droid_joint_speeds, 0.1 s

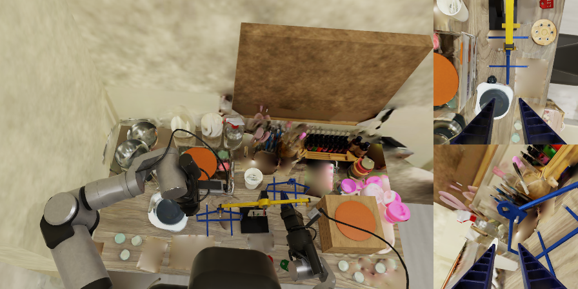R joints -4 -36 27 -81 -43 -23 -42, 481 -247 111, 98 20 -7, 5 -55 -83, 34. L joints -79 57 -52 -108 91 87 103, 361 76 277, 3 -26 -96, -99 -12 0, 35. Camera 31 14 1301, 48 1 -88, 7 -100 2

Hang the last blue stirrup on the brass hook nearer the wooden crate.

[-0.03, 0.03, -0.01, 0.03, -0.09, 0.08, 0.11, 0.67, 0.00, 0.00, 0.00, 0.00, 0.00, 0.00, 0.00, 0.66]
